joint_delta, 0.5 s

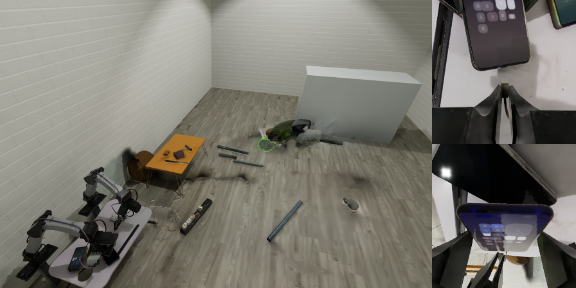R joints 17 122 98 -66 -10 90, 373 -47 328, -5 16 -99, -96 -29 0, 82. L joints -7 121 88 -61 54 69, 352 67 335, -13 -80 -59, -93 -10 34, 9. Camera 1237 -589 1611, -23 79 -56, 96 28 0

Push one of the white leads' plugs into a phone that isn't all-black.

R501501503498502499484 L492498486536510479491
